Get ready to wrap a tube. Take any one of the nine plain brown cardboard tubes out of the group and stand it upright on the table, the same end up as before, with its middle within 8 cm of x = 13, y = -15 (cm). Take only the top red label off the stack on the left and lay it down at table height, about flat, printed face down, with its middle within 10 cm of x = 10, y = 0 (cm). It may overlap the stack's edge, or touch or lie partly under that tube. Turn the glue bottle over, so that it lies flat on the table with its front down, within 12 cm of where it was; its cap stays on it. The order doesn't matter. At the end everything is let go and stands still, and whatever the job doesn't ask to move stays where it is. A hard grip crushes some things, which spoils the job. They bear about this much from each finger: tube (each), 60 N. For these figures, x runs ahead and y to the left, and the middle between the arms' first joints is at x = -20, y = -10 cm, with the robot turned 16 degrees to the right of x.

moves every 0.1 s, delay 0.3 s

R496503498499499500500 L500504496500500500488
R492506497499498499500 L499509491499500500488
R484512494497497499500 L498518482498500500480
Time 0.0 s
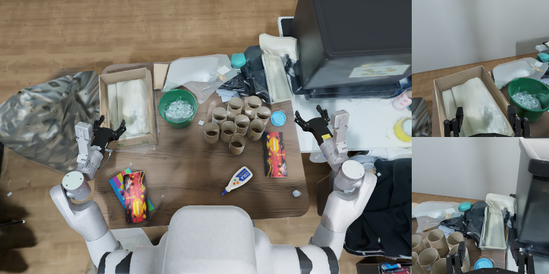C571 R580733354474527593596500527070e582757228 L412739348522528594597499478070e421763224

R478516491496495498500 L498524476498501501486
R483512493497496499500 L499519482498500501492
R484513493497497499500 L498520481498500500486
R480516492497496498500 L498523477498500501487
R475518490496495498500 L497529473497500500492
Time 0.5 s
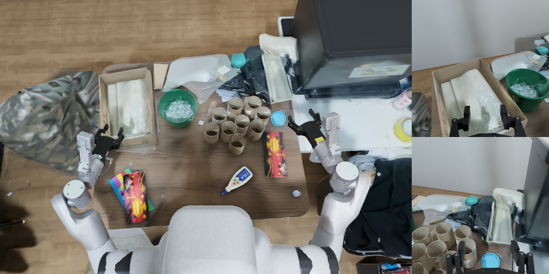C571 R573738351469531590595500532070e581757225 L412747341522530593597500477047e424762214

R475518490496495498500 L498528472497500500488
R476518490496495498500 L497528472497500501489
R476518490495495498500 L497528473497500501493
R476518490495495498500 L497528472
R476518490496494498500 L498528470497500500500e505482468
